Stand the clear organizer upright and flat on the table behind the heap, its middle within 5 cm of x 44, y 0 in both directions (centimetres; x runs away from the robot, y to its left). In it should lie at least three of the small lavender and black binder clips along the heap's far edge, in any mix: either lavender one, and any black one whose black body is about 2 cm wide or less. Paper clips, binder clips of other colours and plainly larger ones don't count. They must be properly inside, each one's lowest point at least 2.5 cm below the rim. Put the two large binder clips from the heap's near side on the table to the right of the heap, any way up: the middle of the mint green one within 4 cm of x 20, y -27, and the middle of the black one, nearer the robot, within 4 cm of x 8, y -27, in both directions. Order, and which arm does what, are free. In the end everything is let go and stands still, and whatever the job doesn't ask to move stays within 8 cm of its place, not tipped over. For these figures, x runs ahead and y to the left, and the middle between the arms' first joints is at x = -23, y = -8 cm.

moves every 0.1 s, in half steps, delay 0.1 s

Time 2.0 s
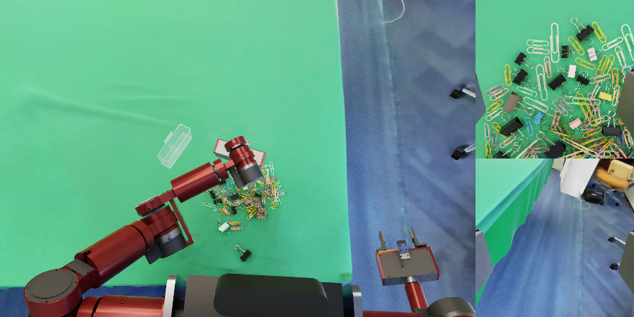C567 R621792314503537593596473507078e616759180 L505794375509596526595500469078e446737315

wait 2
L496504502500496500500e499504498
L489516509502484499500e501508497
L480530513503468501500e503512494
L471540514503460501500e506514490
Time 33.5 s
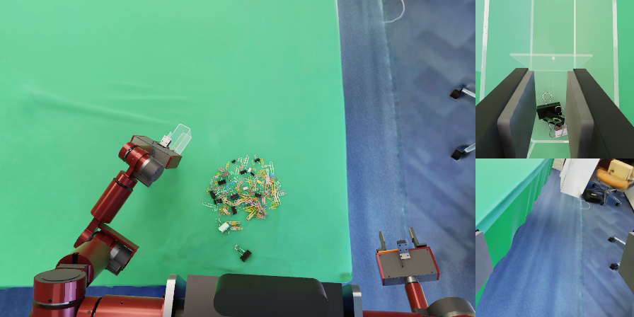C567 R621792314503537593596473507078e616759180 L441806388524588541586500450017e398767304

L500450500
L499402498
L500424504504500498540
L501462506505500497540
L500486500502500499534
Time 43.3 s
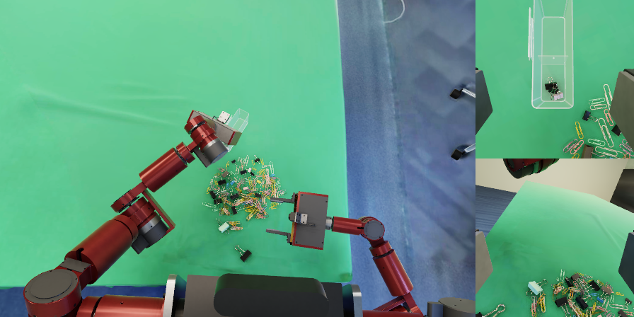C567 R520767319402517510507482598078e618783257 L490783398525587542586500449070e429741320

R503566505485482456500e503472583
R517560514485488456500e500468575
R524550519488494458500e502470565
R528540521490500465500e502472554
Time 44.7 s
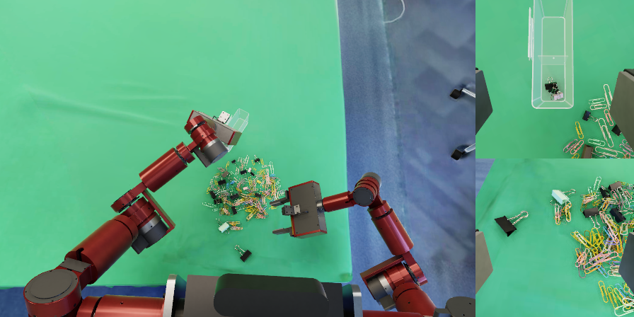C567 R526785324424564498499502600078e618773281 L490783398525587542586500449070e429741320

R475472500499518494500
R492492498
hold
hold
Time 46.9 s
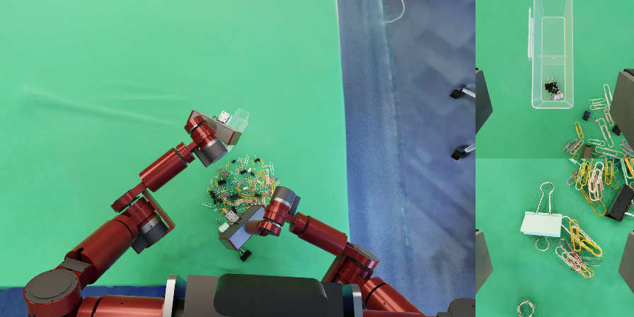C567 R493806322466590527573507568078e579759286 L490783398525587542586500449070e429741320

R476496506511518496500e465480494
R481494506511514499500e474484494
R487496505506510499500e481488495
R492496502504506500500e486492496
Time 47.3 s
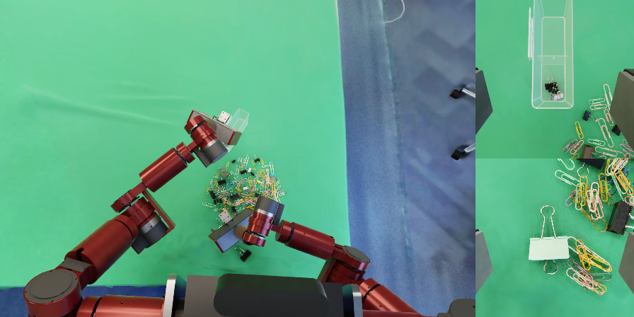C567 R489805324472589537581501559078e573756285 L490783398525587542586500449070e429741320

R496498500e495498498
hold
hold
hold
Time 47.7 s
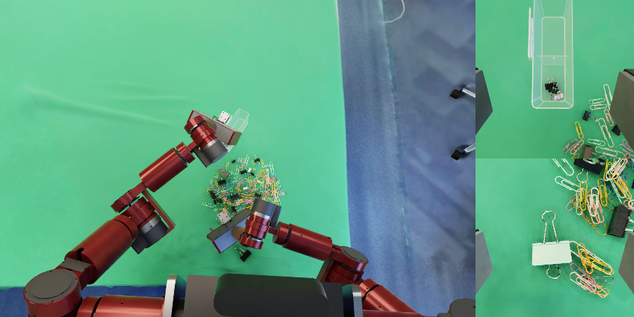C567 R489805324473588539581500558078e572755285 L490783398525587542586500449070e429741320

hold
R497510499500496500464
R493522499500490500464
R497520499499492498481
R502520499e509486520
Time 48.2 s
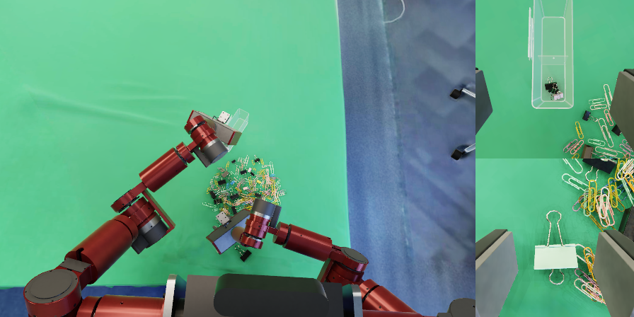C567 R488808324471588537579500562044e573755285 L490783398525587542586500449070e429741320

R500524500e511484524
R505520509
R502514504
R502506499500500500481
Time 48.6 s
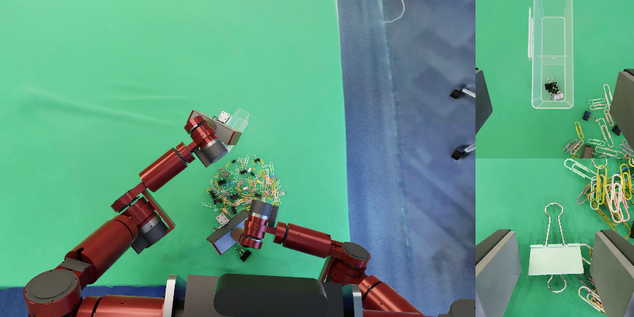C567 R488812324471588537579500562042e574754287 L490783398525587542586500449070e429741320

R502502499500500500481e504490511
R500500500500500500493e504490511
R503500505500500500494
R500500500500500500494
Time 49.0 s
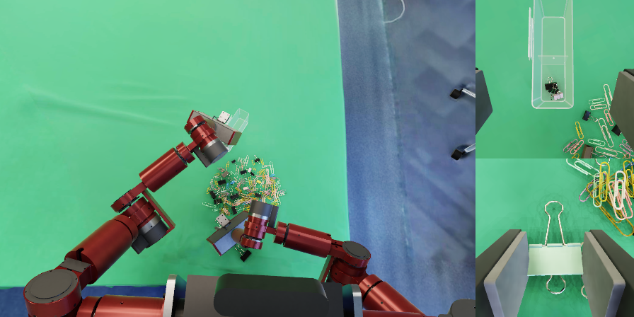C567 R488812324470588537578501562031e574753288 L490783398525587542586500449070e429741320

R500500500
R498502501500500500504
R500500500500500500490
R500500500500500500504
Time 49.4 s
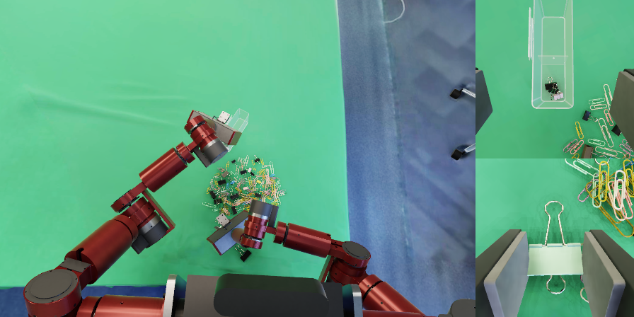C567 R488812324470588537579501562031e574753287 L490783398525587542586500449070e429741320

hold
R500500500500500500490
R500500500500500500504
R500482500
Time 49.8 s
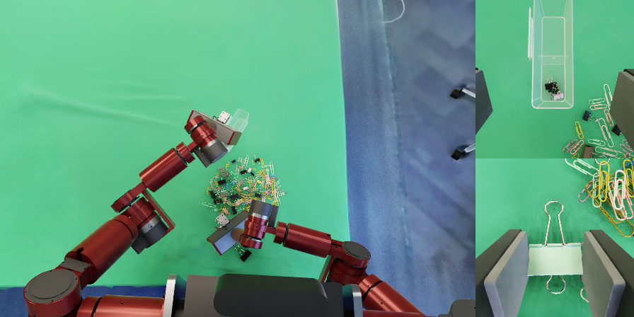C567 R488812324471588537579501562031e574753288 L490783398525587542586500449070e429741320

R500464500500500500490
R513450507501516502504
R527442512501532502500e499464528
R545440519500536500490e509464534
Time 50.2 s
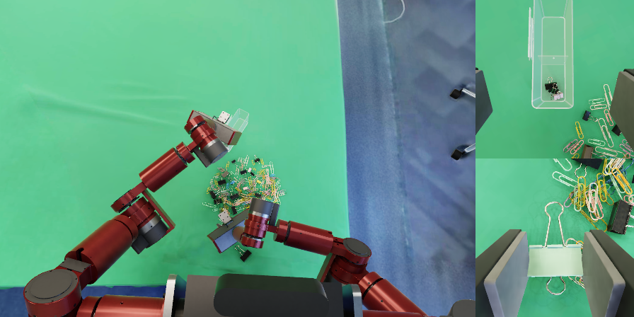C567 R491803324475589539586502551031e574750291 L490783398525587542586500449070e429741320

R562440530504536498504
R532466517503518501500
R505492504501502502490
R501500502500500500504
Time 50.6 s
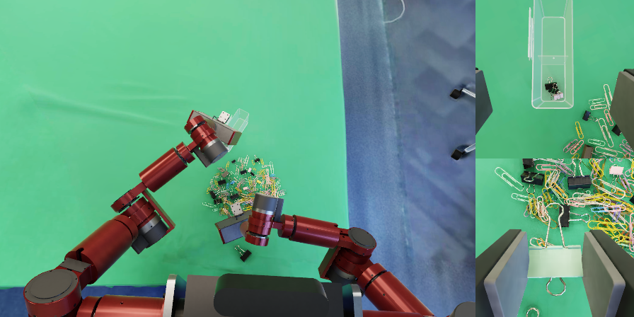C567 R499795327482588544593500537031e576746295 L490783398525587542586500449070e429741320

hold
R500500500500500500490
R500500500500500500504
R515504510498504501500e508504502
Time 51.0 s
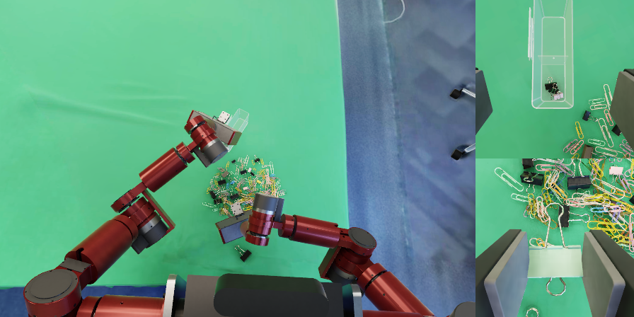C567 R499795328482588544593500537031e578747295 L490783398525587542586500449070e429741320

R557514533498516501490e537518509
R610526558496532500504e572534515
R656536576496542500500e601546513
R688536576498548501500e622550506
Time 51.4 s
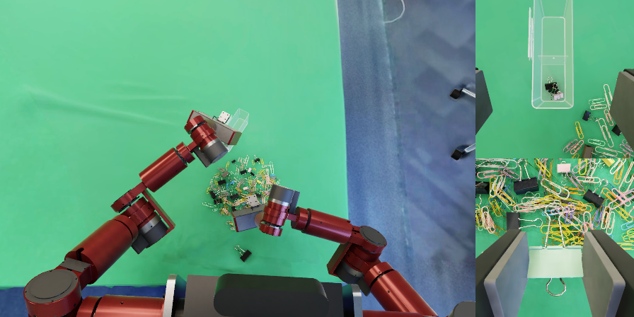C567 R520800339491589545598502517031e590752296 L490783398525587542586500449070e429741320

R704534563500550500500e627546494
R695528547501546497500e617538484
R661520530503538496500e592526481
R599512514503524496500e557514487
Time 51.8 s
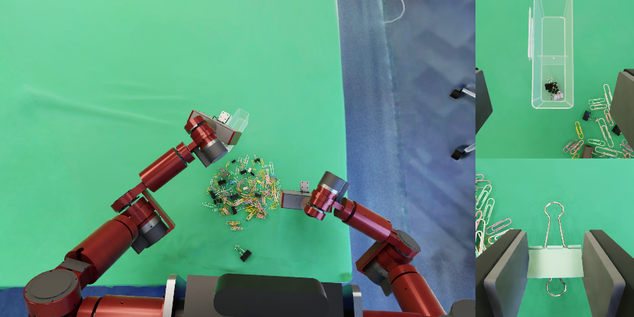C567 R560805349507588546599501484031e611760295 L490783398525587542586500449070e429741320

R539506504499508498500e522506495
R507500501
hold
hold
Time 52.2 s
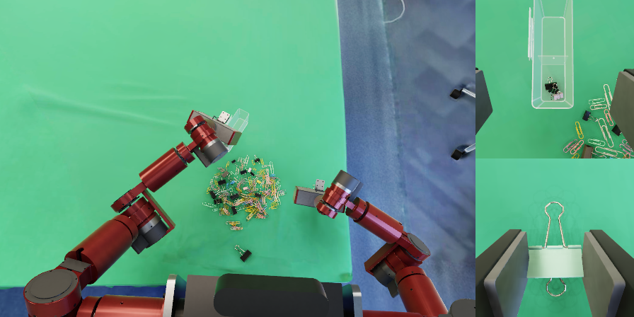C567 R565806350509588546598500480031e617761294 L490783398525587542586500449070e429741320

hold
R500512500
R500524500
R502530499
R502526499e517482514
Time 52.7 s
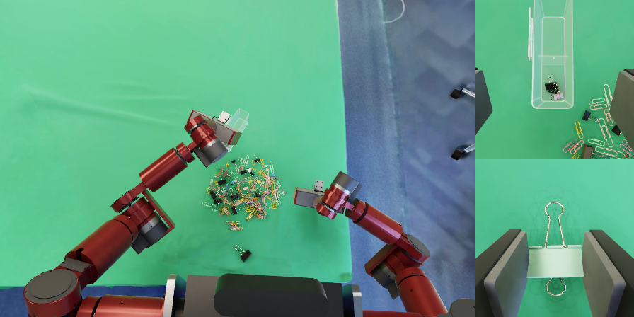C567 R564809350509588546598500480031e617761294 L490783398525587542586500449070e429741320

R501516497e520472523
R507506505
R504504503502502499516
R502502499500502500516
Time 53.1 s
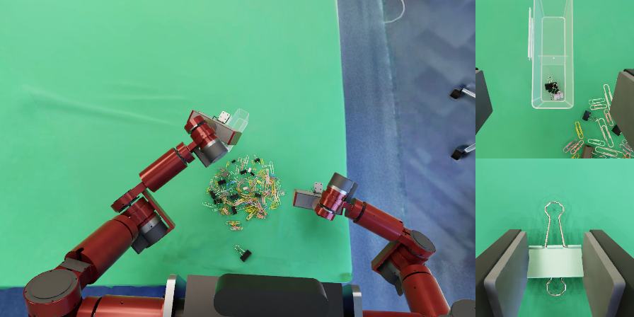C567 R565812350510588546598500480041e619759296 L490783398525587542586500449070e429741320

R500502500500500500505e505492504
Re505492504
hold
hold
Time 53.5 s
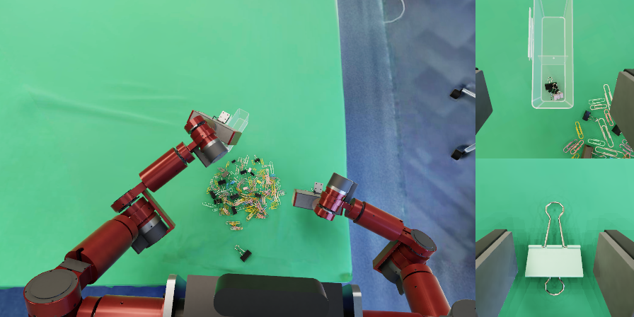C567 R565812350510588546598500479046e620758296 L490783398525587542586500449070e429741320

R499478498
R500456500
R488448495497484499519
R476448486492468498519e510468522
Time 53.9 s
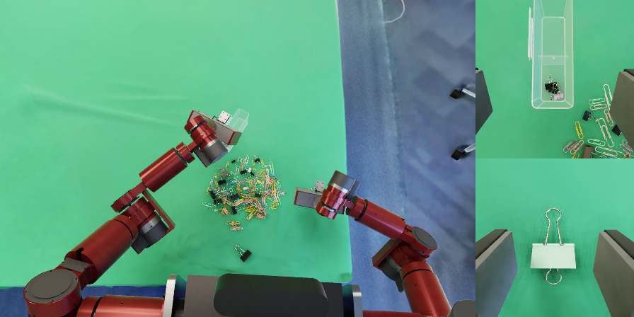C567 R564805349508589545599499485061e619756298 L490783398525587542586500449070e429741320

R466446475492464498505e498472522
R457446467492464498500
R471470480496482500500
R493490499
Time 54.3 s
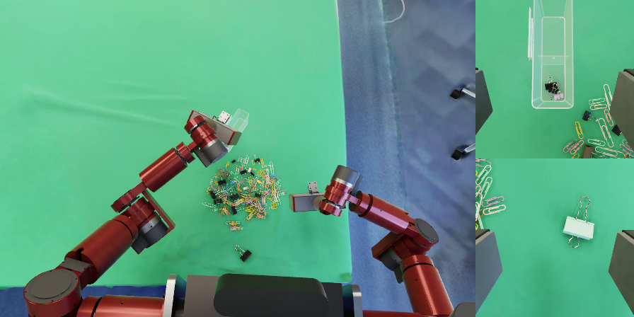C567 R557796343499592540600498507066e619751302 L490783398525587542586500449070e429741320

hold
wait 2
R486508492497494499500e488502500
R447522465491478496500e460512494
R401538432487462493500e424522487
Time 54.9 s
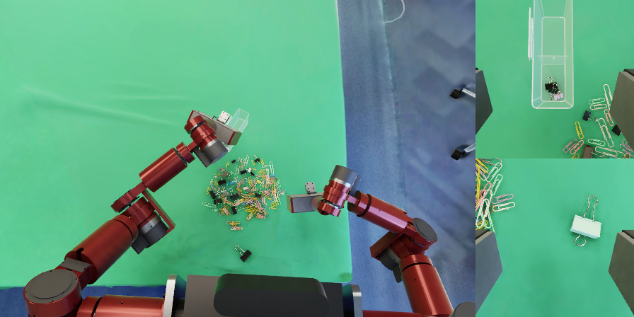C567 R552798340498593538599496515066e613752301 L490783398525587542586500449070e429741320

R365544401483448494500e399528474
R347540376481440495500e384526464
R348528365483440498500e384518455
R364514370486444499500e395510451
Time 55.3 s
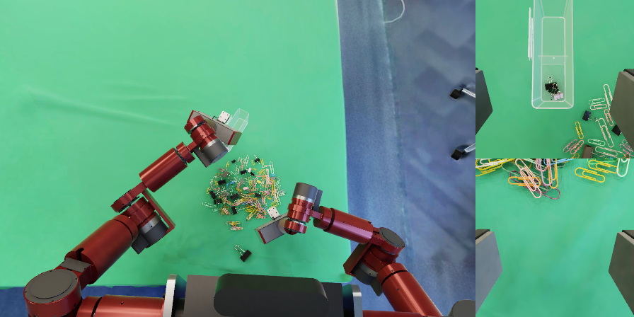C567 R522806316489597523583496555066e594757295 L490783398525587542586500449070e429741320

R394504392488454500500e416504455
R436498430494472501500e450500471
R476498472498490501500e483500489
R495500496
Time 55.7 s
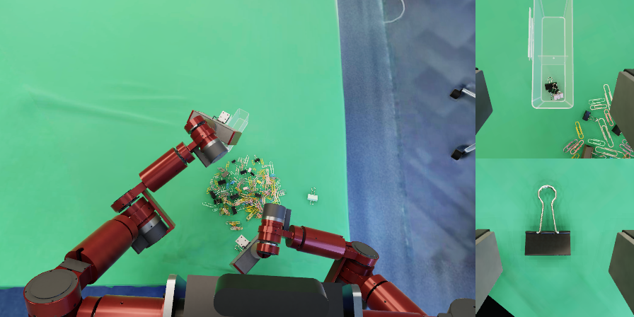C567 R507806301485598515569500572066e580758288 L490783398525587542586500449070e429741320

hold
hold
hold
R501512497495500496481
R499524494491500491481
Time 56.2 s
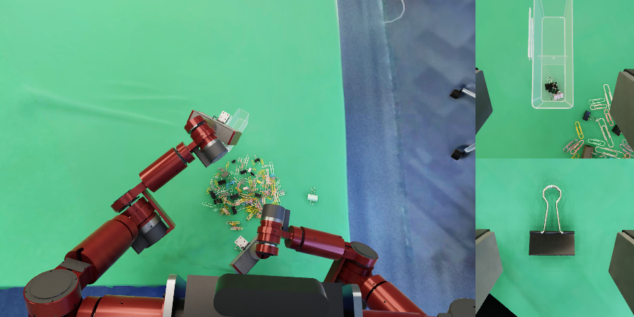C567 R507807301486598513569500573053e579757288 L490783398525587542586500449070e429741320

R497522495491500491494
R498522496
R499524498
R502520499
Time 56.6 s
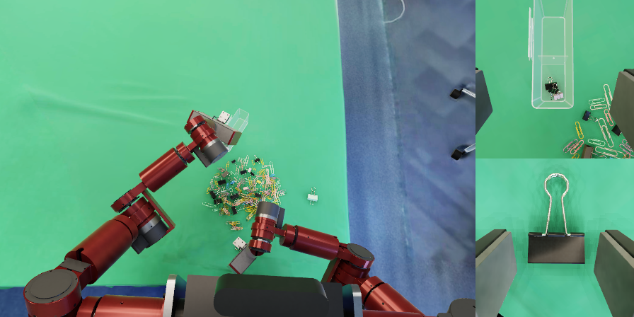C567 R506813300490599509569500573047e578757287 L490783398525587542586500449070e429741320

R502514499e507498508
R502506499500500500482e505494509
R503502505502500499482
R501500502500500500493
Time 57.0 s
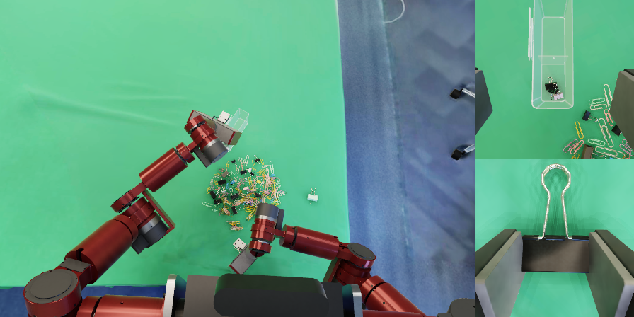C567 R506814300490599509569500573036e578757288 L490783398525587542586500449070e429741320

R500500500500500500493
R500500500500500500493
R500482500
R500464500
R512452505501518502490
R526444511501534502490
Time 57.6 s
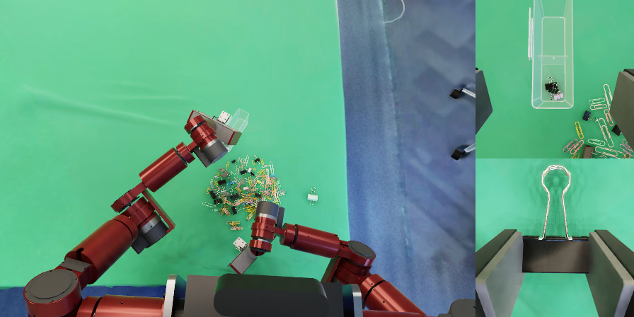C567 R508808300490599510573500568036e579755289 L490783398525587542586500449070e429741320

R545442516500536500504
R560442522500536500500
R534468516501520502490
R505494504
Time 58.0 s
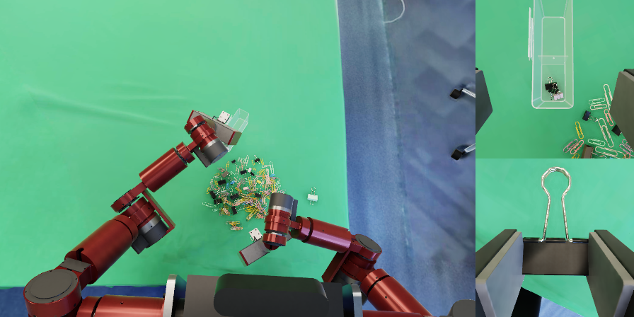C567 R517797303493599512587500550036e582754292 L490783398525587542586500449070e429741320

R500500500500500500504
hold
R500500500500500500490
R516504509500502500490e514510501
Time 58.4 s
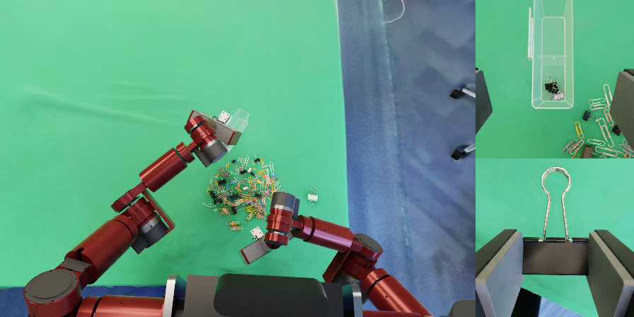C567 R517797303493599512587500550036e585756292 L490783398525587542586500449070e429741320

R560518531496510502504e555532500
R617534550496518505500e601556492
R663542559496524502490e634566478
R683544550499528498490e640560464
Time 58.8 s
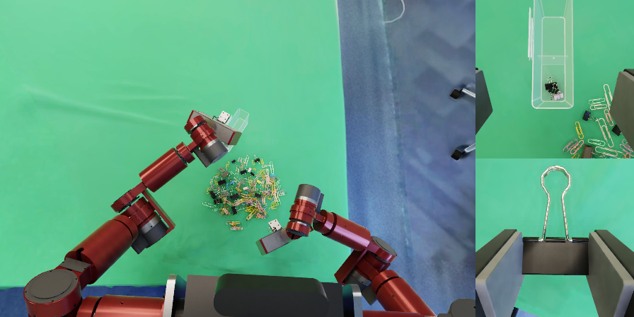C567 R540803313492599511592503540036e600763290 L490783398525587542586500449070e429741320

R667534533503524496504e621544458
R613520515502516495500e578524468
R546510504501506497490e529508486
R507504501
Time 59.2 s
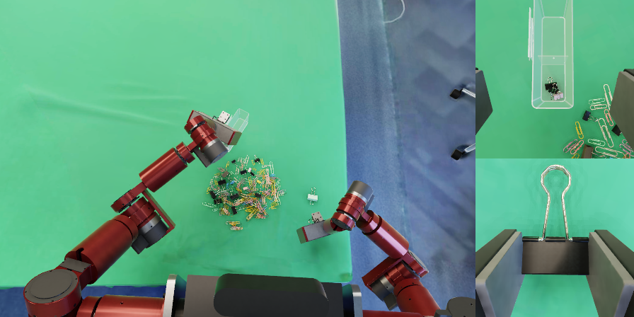C567 R564807317496599513596500529036e618770285 L490783398525587542586500449070e429741320

R500500500500500500504
hold
R500500500500500500490
R500512500
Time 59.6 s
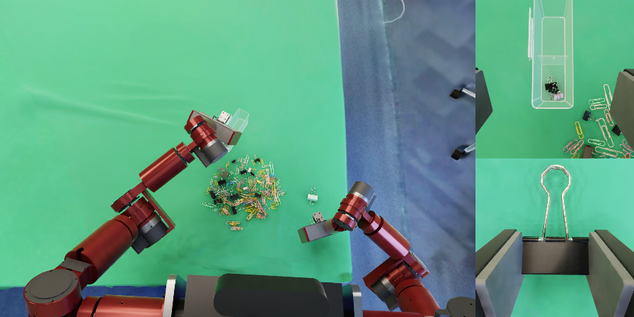C567 R564808317496599513596500529036e619770284 L490783398525587542586500449070e429741320

R500524500500500500504
R502528499
R502524499500500500490e517496502
R501516497e518492508
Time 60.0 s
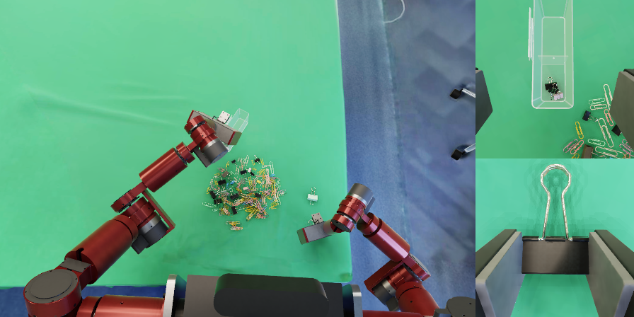C567 R563813317495599514596501529036e620771283 L490783398525587542586500449070e429741320

R505512502499502498504
R503506501499502498516
R502500499500500500516
R500500500500500500505
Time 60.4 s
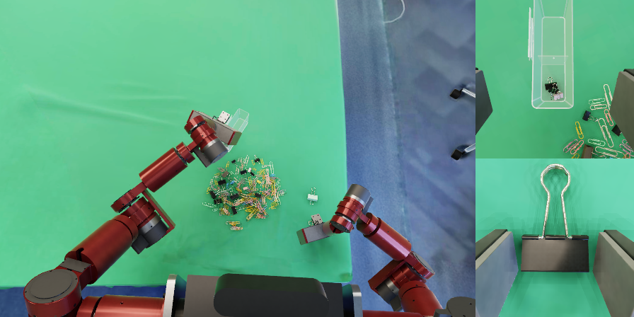C567 R564814317496599513596500528051e622770283 L490783398525587542586500449070e429741320

hold
hold
hold
R500478500
R500456500
